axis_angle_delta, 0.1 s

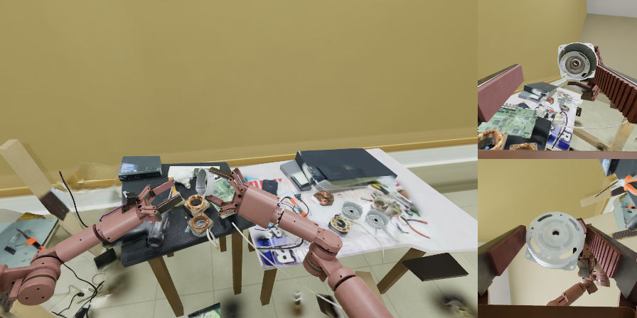R 484 80 268, 43 89 14, -26 27 -93, 72. L 475 162 252, 51 -84 20, -85 -45 26, 81. Base. Camera 55 -2 700, 77 0 -63, 0 -100 0

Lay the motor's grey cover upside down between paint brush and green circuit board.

right position: 0.1 0.0 0.2; rotation: 0.48 0.34 -0.81 0.6; gripper: 3.2
left position: 0.0 -0.1 0.1; rotation: 0.35 -0.64 -0.68 0.2; gripper: 8.1
base: 0.0 0.0 0.0
